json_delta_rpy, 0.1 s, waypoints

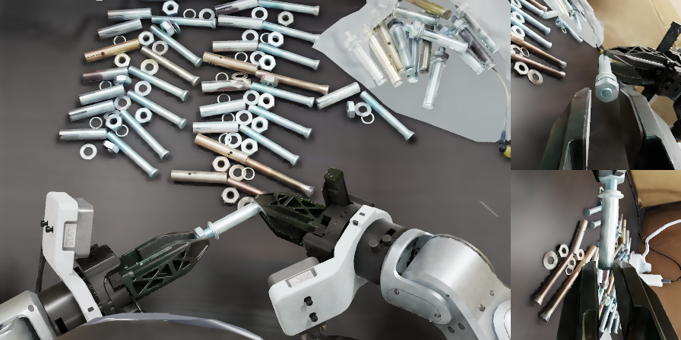R 269 -13 91, 38 79 -48, 48 27 83, 10. L 229 48 96, 59 -79 -14, -40 -45 80, 19. Camera 85 -19 759, 31 3 -95, 9 -100 0

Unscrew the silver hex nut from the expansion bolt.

{"right": {"position": {"x": -0.2, "y": -0.5, "z": -0.5}, "rotation": {"roll": -0.1, "pitch": 0.2, "yaw": 0.0}, "grip": 0.00}, "left": {"position": {"x": 1.6, "y": -2.8, "z": -1.3}, "rotation": {"roll": 29.0, "pitch": -30.2, "yaw": -13.8}, "grip": 0.36}}
